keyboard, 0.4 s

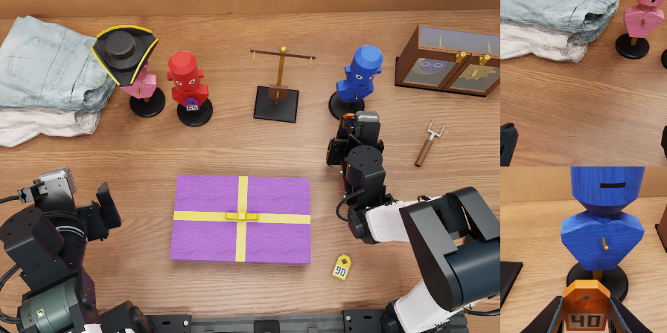R 209 805 376, 3 31 95, 100 2 -4, 27. L -293 698 192, -18 58 80, 97 -1 22, 91. Camera 899, 0 94 33, 100 0 0

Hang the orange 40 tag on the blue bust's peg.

R> d15 w9 q1 x5
